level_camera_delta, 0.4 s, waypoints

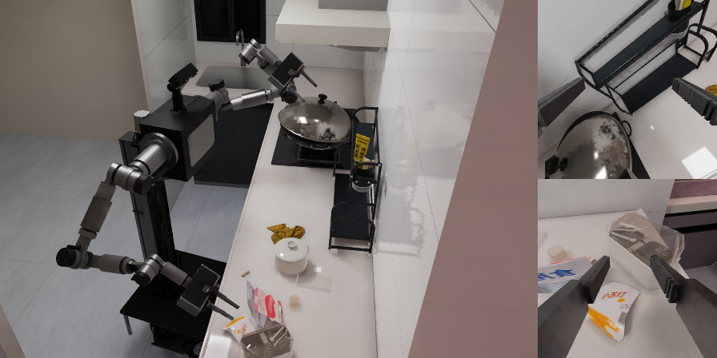R -120 1254 1050, 83 48 -28, -32 0 -95, 43. L 175 858 1928, 75 62 -25, -57 40 -72, 92. Camera 1398, 0 56 83, 100 0 0

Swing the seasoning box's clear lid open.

R523529492500500500457 L500500500500500500500
